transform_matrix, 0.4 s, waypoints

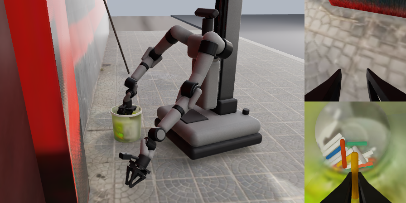R 411 -276 109, 0 1 -100, 71 -71 0, 9. L 636 374 108, 66 24 -71, 10 -97 -24, 34. Base. Camera 986 1393 876, -38 -86 -34, -91 41 0
right matrix: 0.708 0.706 0.002 0.411 0.706 -0.708 0.006 -0.276 0.006 -0.002 -1.000 0.109; gripper: 0.009
left matrix: 0.742 0.096 0.664 0.636 -0.090 -0.967 0.240 0.374 0.665 -0.238 -0.708 0.108; gripper: 0.034
base: 0.000 0.000 0.000

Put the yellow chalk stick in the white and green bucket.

right matrix: 0.705 0.709 0.000 0.409 0.709 -0.705 0.007 -0.274 0.005 -0.005 -1.000 0.085; gripper: 0.000
left matrix: 0.742 0.097 0.664 0.636 -0.090 -0.966 0.241 0.374 0.665 -0.239 -0.708 0.108
